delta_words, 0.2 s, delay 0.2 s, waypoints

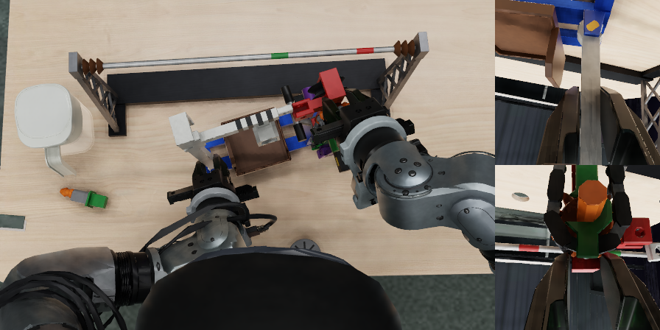R 100 593 185, -23 69 69, -95 0 -32, 20. L -53 744 143, -14 68 72, -95 11 -29, 14. Camera 821, 0 98 18, 100 0 0

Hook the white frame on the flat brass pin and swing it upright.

R left 2 down 1 near 2 tipaway 0 close 20 L right 5 down 2 near 2 tipnear 1 cw 1 tipleft 2 close 14
